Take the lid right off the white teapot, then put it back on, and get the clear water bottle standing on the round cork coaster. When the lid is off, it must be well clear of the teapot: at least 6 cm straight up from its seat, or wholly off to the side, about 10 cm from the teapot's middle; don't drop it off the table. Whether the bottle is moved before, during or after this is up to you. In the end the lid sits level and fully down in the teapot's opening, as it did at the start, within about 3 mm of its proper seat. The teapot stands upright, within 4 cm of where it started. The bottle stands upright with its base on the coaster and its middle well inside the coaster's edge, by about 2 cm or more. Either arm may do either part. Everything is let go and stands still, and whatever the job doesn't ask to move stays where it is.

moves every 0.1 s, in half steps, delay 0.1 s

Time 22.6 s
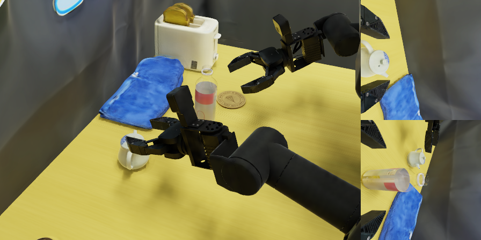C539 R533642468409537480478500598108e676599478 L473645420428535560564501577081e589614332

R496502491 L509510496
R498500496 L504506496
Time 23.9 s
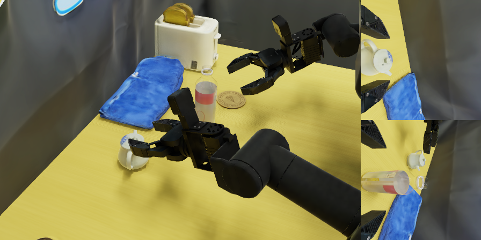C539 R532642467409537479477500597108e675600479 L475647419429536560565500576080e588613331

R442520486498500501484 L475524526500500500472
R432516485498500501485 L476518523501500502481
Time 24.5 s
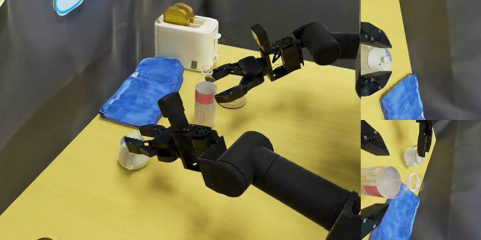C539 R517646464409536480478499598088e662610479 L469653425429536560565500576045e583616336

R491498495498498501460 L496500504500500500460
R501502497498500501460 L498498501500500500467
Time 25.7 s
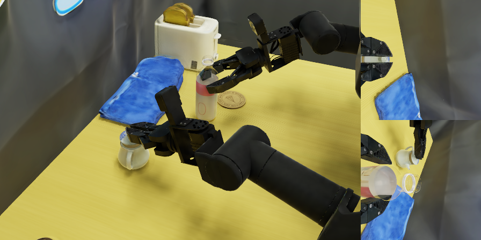C539 R516638463409537479477500597062e659611481 L468649426429536560565500576013e582616337

R498496501e498496519 L499454498e488494486
R498494501 L497458499
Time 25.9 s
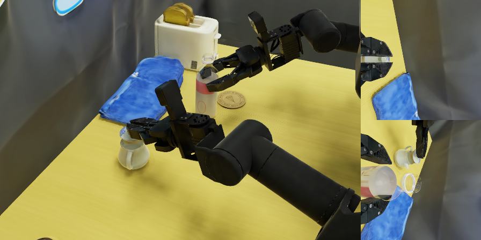C539 R516637463409537479478500597062e659611482 L468644426429536560565500576013e581616335

R497494499 L497462499
R497494499 L496470497
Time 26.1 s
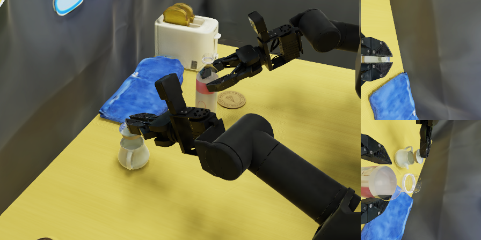C539 R516637463409537479477500597062e659611483 L468641426429536560565500576013e580615335

R497494499 L496476497
R500496500 L497482499
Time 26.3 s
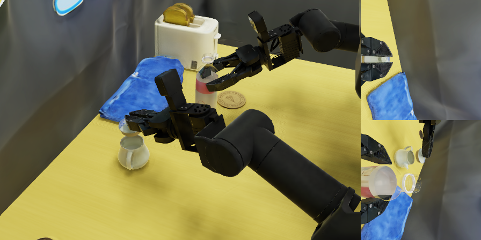C539 R515637463409536479477500597062e659611483 L468639426429536560565500576013e580615335

L497486499
L497486499
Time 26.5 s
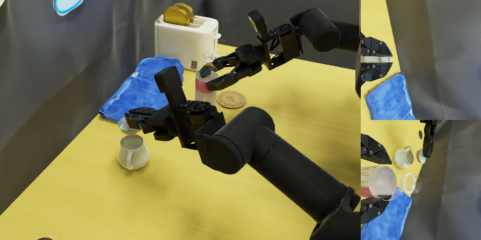C539 R515636463409536479477500597062e659611483 L468638426429536560565500576013e580615335

L497484499
L497484499
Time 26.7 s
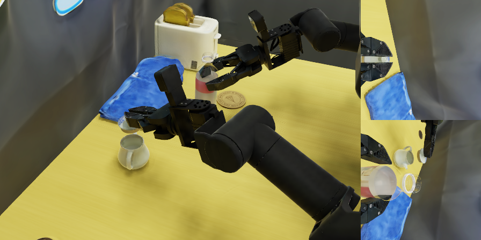C539 R515636463409536479477500597062e659611483 L468636426429536560565500576013e579615335

L497484499
L497488499
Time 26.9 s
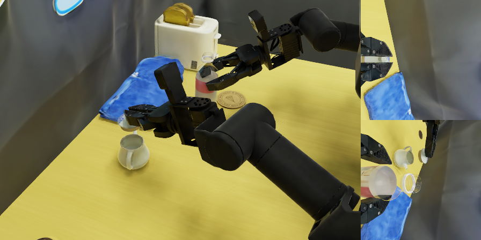C539 R515636463409536479477500597062e659611483 L468635426429536560565500576013e579615335

L497494499
Re498498510
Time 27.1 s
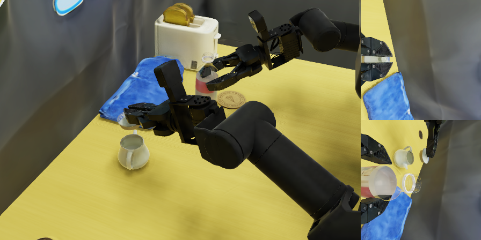C539 R515636463409536479477500597062e659611483 L468634426429536560565500576013e579615335

Re498498510
hold
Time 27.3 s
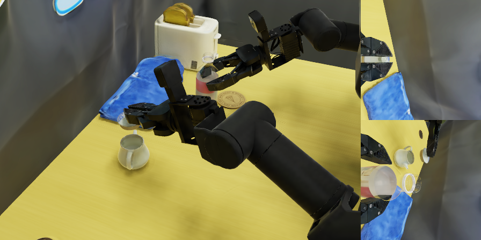C539 R516637463409537479478500597062e659610483 L468634426429536560565500576013e579615335

hold
hold
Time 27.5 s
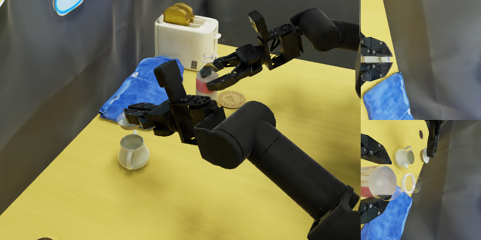C539 R516637463409536479477500597062e659610484 L468634426429536560565500576013e579615335

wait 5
R514498520
R529494537
R544496552
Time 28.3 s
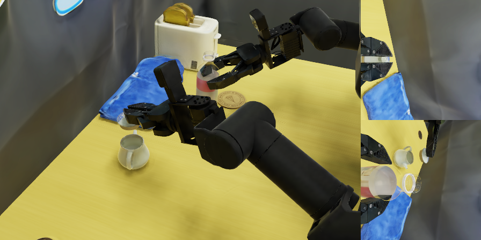C539 R517636465409536479477500597062e661609485 L468634426429536560565500576013e579615334

R551498557
R553498561502504499490
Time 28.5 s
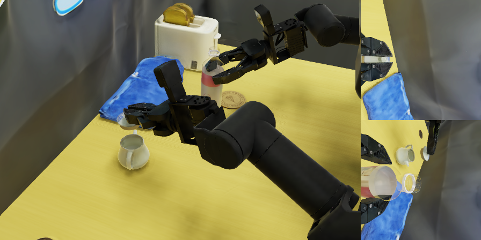C539 R522635471409535478477500597062e667605487 L468634426429536560565500576013e579615334

R534500541
R534506537 L500512500
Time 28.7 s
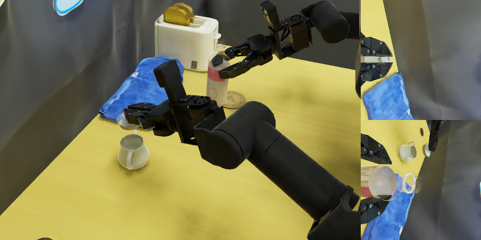C539 R525634475409536480478500598062e670602487 L468634426429536560565500576013e579615334

R541504547 L502526499
R553512561 L504540500
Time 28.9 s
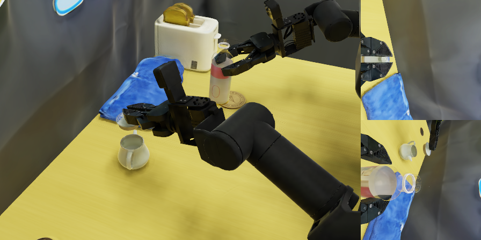C539 R528634479409535480478500598062e673600487 L467635426428535560564500577013e579615334

R537512544 L506532499
R531522536 L504538500
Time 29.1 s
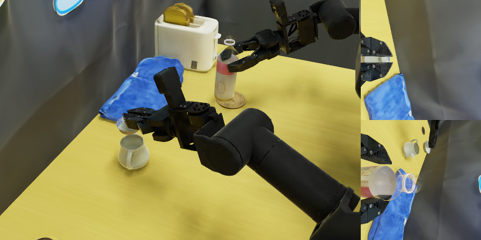C539 R533635484409535480478500598062e676596488 L467638426428535560564500576013e580615334

R529526531e515488486 L504544503
R529532532e514490484 L508550503
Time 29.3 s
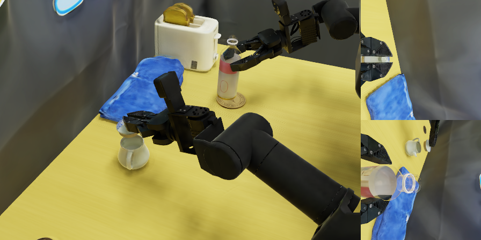C539 R536637488409535480478499598062e678595487 L467643425428535560564500577013e580615335

R524524526499504498490 L508540503
R520520522 L505532502
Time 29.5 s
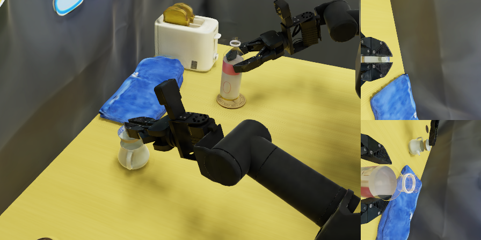C539 R538639491409536481479500598062e679594486 L467646425428535560564500576013e581616335

R512514512 L505522502
R508514507 L505518502
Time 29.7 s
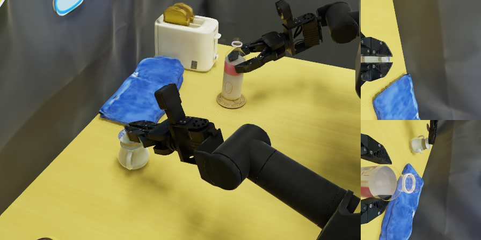C539 R539640492409536481480500598062e680594485 L467648425428535560564500577013e581616335

R504514503 L505516502
R503518501 L505518502
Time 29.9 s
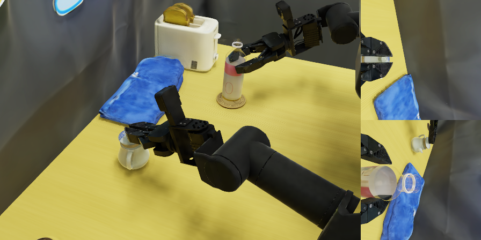C539 R539641492409536481480500598062e680594485 L467649425428535560564500577013e581616335

R502514499 L505516502
R502512499 L506516504
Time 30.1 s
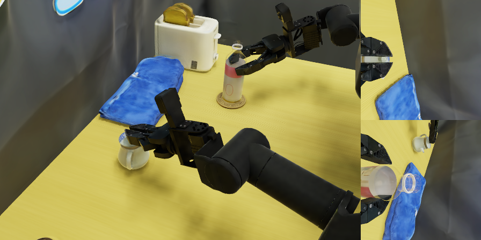C539 R540643492409536481480500598062e680594485 L468651425428535560564500577013e581616336

R502514499 L504516504
R500512500 L504514504
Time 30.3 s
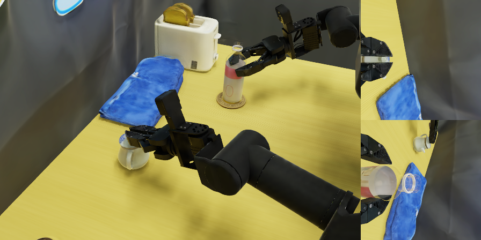C539 R540645492409536481480500598062e679594485 L468652425429536560564500577013e581616336

R500506500 L504508503
R502504499 L504502503
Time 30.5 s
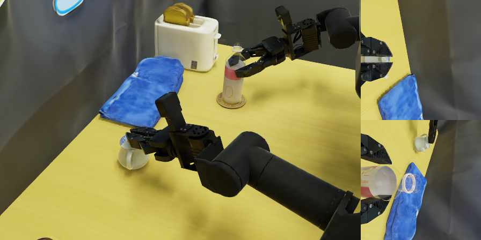C539 R540645493408536481480500598062e679594485 L468653425429536560564500577013e581616336

R502504499 L504502503
R502504499 L504502503
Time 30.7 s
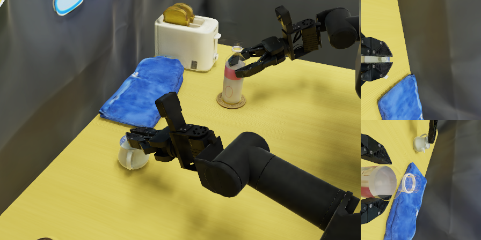C539 R539645493408536481480500598062e679595485 L468653425429536560564500576013e581616336

R502504499 L504502503
R502504499 L504502503
R502504499
R502504499
R502504499
R502504499
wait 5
R502502499500500500522 L500502500499500498517
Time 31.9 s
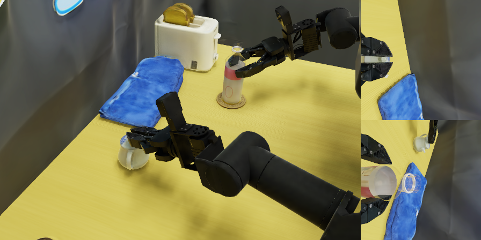C539 R540645492408536481480500598062e679595485 L468653426429536560565500576013e582616336

R502502499500500500522 L500502500499500498517
R501500502500500500519 L499500498500500500515
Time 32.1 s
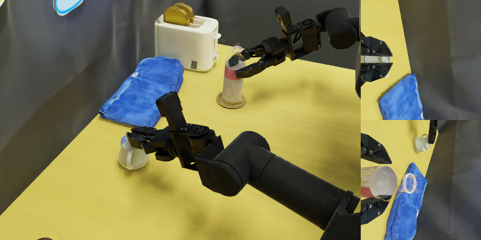C539 R540646492409536481480500598069e679595485 L468653426429536560565500576018e582616336

R495488503501500502508 L497496499501500502506
R495488503
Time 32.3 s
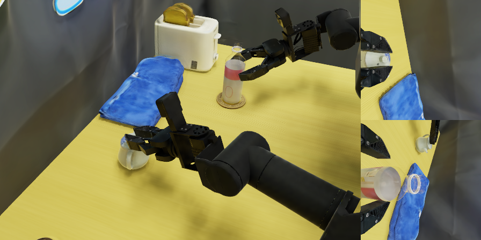C539 R540647492409537481480501598081e679595484 L468653426429536560565500576028e582616336

R496492502
R497496504
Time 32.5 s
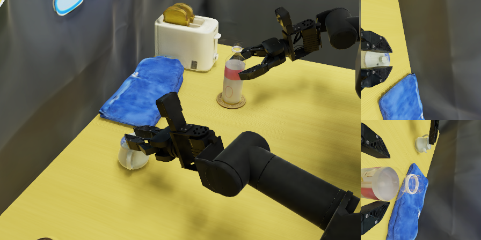C539 R540646492409537481480500598082e679594485 L468653426429536560565500576028e582616336

R499496503
R516490505 L504478496500500500509
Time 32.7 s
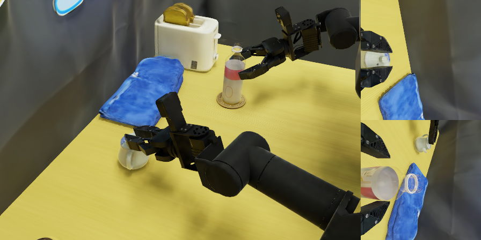C539 R540646492409536481480500598082e679594485 L468653426429536560565500576028e582616336

R532484506 L509458491500500500509
R556472510 L515430486501500502523
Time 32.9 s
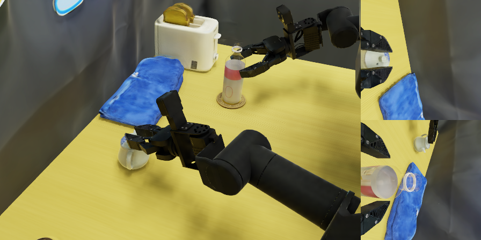C539 R541644493409536481480500598082e681593484 L469651425429536560565500576032e582616335

R571458512 L522420480500500500519
R556458510 L514436484501500502521
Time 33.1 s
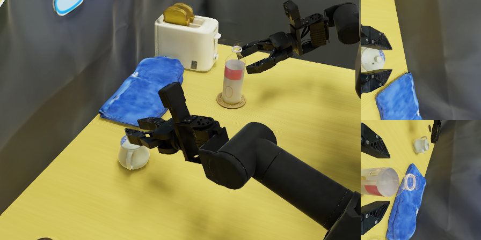C539 R547640494408535481480500598082e685588483 L471644424429537561565499576044e583615333

R537468506 L506464490499498503512
R521474503 L506486495500498500507
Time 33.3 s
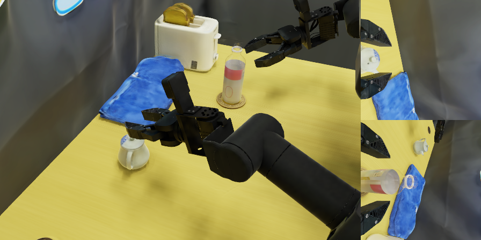C539 R552635495409536481480500598082e689582482 L472638422429536560564500576058e584614331

R517480503 L505486497
R513484500 L503490496
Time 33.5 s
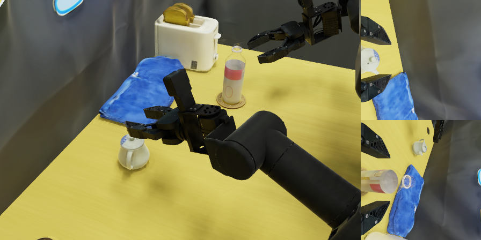C539 R553633496409536481480500598082e690580481 L473637422429536560564500576060e584613331

R511490499 L501492497
R509492500500500500505 L501496497
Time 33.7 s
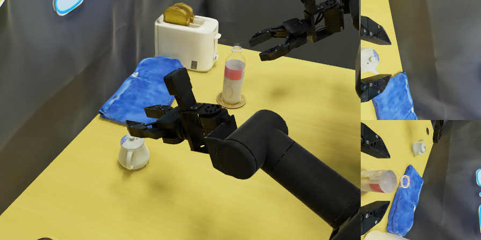C539 R554631496409536481480500598082e691579481 L473636422429536560564500576060e585613330

R506490499500500500505
R504488500
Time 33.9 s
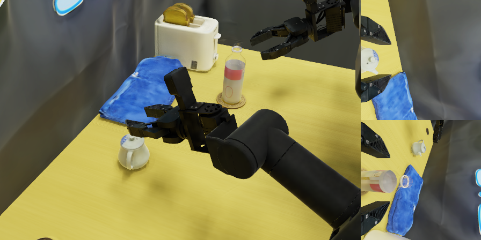C539 R555630496409536481480499598084e691578480 L473636422429536560564500576060e585613330

R504490500
R506492499
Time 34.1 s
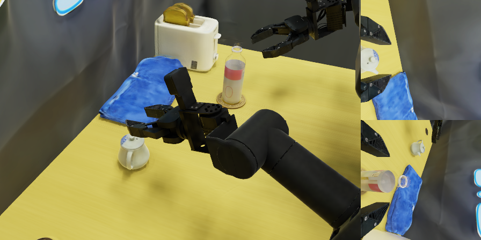C539 R555629496408536481480499598087e692577480 L473636422429536560564500576060e585613330

R505494497
hold
